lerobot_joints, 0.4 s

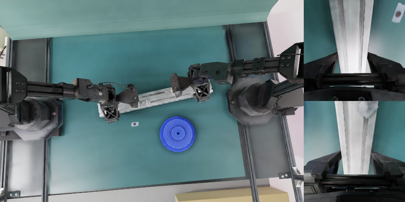R joints -17 -2 48 1 46 -28, 73 -226 35, -1 -1 -100, 99 16 -1, 61. L joints 4 11 33 0 46 -4, 18 136 30, -1 0 -100, -99 -15 1, 61. Camera -172 -28 989, 21 -1 -98, -7 -100 -1
{"right_j1.pos": -17.4, "right_j2.pos": -2.1, "right_j3.pos": 47.9, "right_j4.pos": 1.3, "right_j5.pos": 45.6, "right_j6.pos": -27.9, "right_grip.pos": 82, "left_j1.pos": 3.7, "left_j2.pos": 10.5, "left_j3.pos": 32.7, "left_j4.pos": -0.3, "left_j5.pos": 46.4, "left_j6.pos": -4.5, "left_grip.pos": 82}

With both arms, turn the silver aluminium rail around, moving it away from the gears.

{"right_j1.pos": -26.0, "right_j2.pos": 0.1, "right_j3.pos": 37.0, "right_j4.pos": 1.0, "right_j5.pos": 52.9, "right_j6.pos": -51.6, "right_grip.pos": 27, "left_j1.pos": -2.9, "left_j2.pos": 7.7, "left_j3.pos": 28.5, "left_j4.pos": -0.1, "left_j5.pos": 51.9, "left_j6.pos": -26.2, "left_grip.pos": 27}
